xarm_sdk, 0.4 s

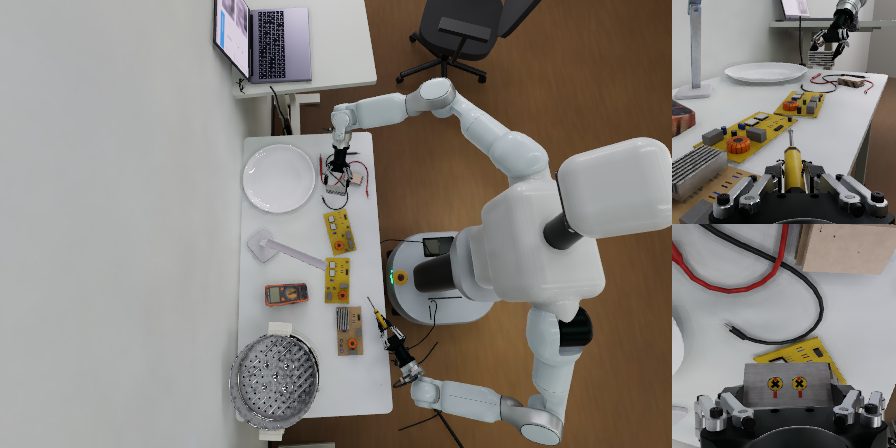R 515 -334 93, 15 76 -64, -96 25 8, 80. L 377 189 67, 42 -87 -27, -90 -43 1, 17. Camera 544 132 1452, -1 -23 -97, -100 6 0
right.set_servo_cartesian([515.0, -334.5, 92.7, 173.1, 50.1, -110.2])
right.set_gripper_position(815)
left.set_servo_cartesian([376.7, 189.5, 67.3, 178.8, -74.5, -63.0])
left.set_gripper_position(172)

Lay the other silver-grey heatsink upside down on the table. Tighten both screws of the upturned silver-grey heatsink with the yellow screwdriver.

right.set_servo_cartesian([483.6, -257.1, 156.2, 124.8, 49.4, -161.2])
right.set_gripper_position(676)
left.set_servo_cartesian([387.1, 188.4, 102.2, 186.0, -62.5, -79.2])
left.set_gripper_position(23)
